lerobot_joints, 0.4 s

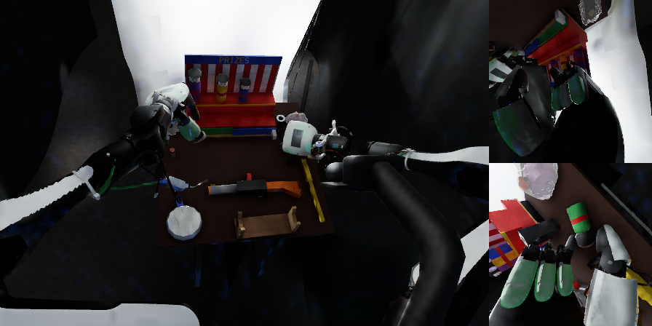R joints -40 -62 75 -45 27 -65, 501 -201 15, -4 2 -100, -48 -88 0, 43, tips 45 105 70, 47 39 75, 21 76 6, 35 73 -11, 48 72 -25. L joints 10 -49 49 -110 -31 137, 471 110 175, 5 -83 -55, 100 9 -4, 43, tips 31 -105 74, 31 -35 77, 20 -73 13, 36 -71 1, 49 -73 -16. Camera -34 159 800, 52 -20 -83, -16 -98 13
{"right_j1.pos": -39.8, "right_j2.pos": -62.2, "right_j3.pos": 75.0, "right_j4.pos": -45.2, "right_j5.pos": 26.6, "right_j6.pos": -65.3, "right_grip.pos": 45, "right_thumb_x.pos": 45.0, "right_thumb_y.pos": 105.5, "right_thumb_z.pos": 69.6, "right_index_x.pos": 47.3, "right_index_y.pos": 38.8, "right_index_z.pos": 74.5, "right_middle_x.pos": 21.5, "right_middle_y.pos": 76.0, "right_middle_z.pos": 5.6, "right_ring_x.pos": 34.6, "right_ring_y.pos": 73.5, "right_ring_z.pos": -10.6, "right_little_x.pos": 48.0, "right_little_y.pos": 72.5, "right_little_z.pos": -25.0, "left_j1.pos": 9.7, "left_j2.pos": -48.8, "left_j3.pos": 49.3, "left_j4.pos": -110.0, "left_j5.pos": -30.5, "left_j6.pos": 137.1, "left_grip.pos": 45, "left_thumb_x.pos": 30.9, "left_thumb_y.pos": -104.6, "left_thumb_z.pos": 73.9, "left_index_x.pos": 31.3, "left_index_y.pos": -35.0, "left_index_z.pos": 77.2, "left_middle_x.pos": 19.9, "left_middle_y.pos": -73.1, "left_middle_z.pos": 13.4, "left_ring_x.pos": 35.7, "left_ring_y.pos": -71.5, "left_ring_z.pos": 1.3, "left_little_x.pos": 48.9, "left_little_y.pos": -72.8, "left_little_z.pos": -15.9}

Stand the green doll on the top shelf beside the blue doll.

{"right_j1.pos": -39.8, "right_j2.pos": -62.2, "right_j3.pos": 75.0, "right_j4.pos": -44.8, "right_j5.pos": 26.6, "right_j6.pos": -65.5, "right_grip.pos": 0, "right_thumb_x.pos": 45.7, "right_thumb_y.pos": 97.5, "right_thumb_z.pos": 67.9, "right_index_x.pos": 47.3, "right_index_y.pos": 46.3, "right_index_z.pos": 72.3, "right_middle_x.pos": 21.5, "right_middle_y.pos": 76.0, "right_middle_z.pos": 5.6, "right_ring_x.pos": 34.6, "right_ring_y.pos": 73.5, "right_ring_z.pos": -10.6, "right_little_x.pos": 48.1, "right_little_y.pos": 72.5, "right_little_z.pos": -25.0, "left_j1.pos": 11.6, "left_j2.pos": -47.3, "left_j3.pos": 46.4, "left_j4.pos": -100.7, "left_j5.pos": -29.8, "left_j6.pos": 130.6, "left_grip.pos": 51, "left_thumb_x.pos": 30.9, "left_thumb_y.pos": -104.3, "left_thumb_z.pos": 73.9, "left_index_x.pos": 31.3, "left_index_y.pos": -35.1, "left_index_z.pos": 77.1, "left_middle_x.pos": 20.0, "left_middle_y.pos": -73.1, "left_middle_z.pos": 13.4, "left_ring_x.pos": 35.7, "left_ring_y.pos": -71.5, "left_ring_z.pos": 1.3, "left_little_x.pos": 48.9, "left_little_y.pos": -72.8, "left_little_z.pos": -15.9}
